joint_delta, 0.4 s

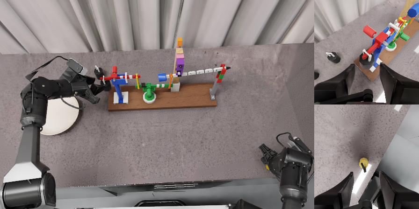R joints -24 57 -41 -8 68 37, 142 -397 62, 10 -23 -97, -87 -49 2, 45. L joints 8 94 -88 -40 61 62, 426 215 176, 51 -49 -71, -70 -72 0, 45. Camera 2 9 852, 45 -1 -89, -3 -100 0

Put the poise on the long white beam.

R439498501553487305499 L500500500500500500501
